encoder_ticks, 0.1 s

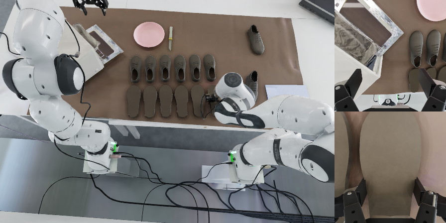R joints 28 -28 9 -172 -3 151 34, 271 -224 21, 12 -1 -99, 11 -99 3, 68. L joints -4 2 1 -90 -2 89 1, 555 409 332, -8 -3 -100, 0 -100 3, 88. Camera -180 20 1085, 33 2 -94, 6 -100 0
2365,1732,2151,87,2015,3770,2432,68,2004,2074,2054,1027,2022,3057,2056,88

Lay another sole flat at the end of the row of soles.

2356,1769,2156,97,2021,3810,2454,29,2004,2074,2054,1027,2022,3057,2056,88
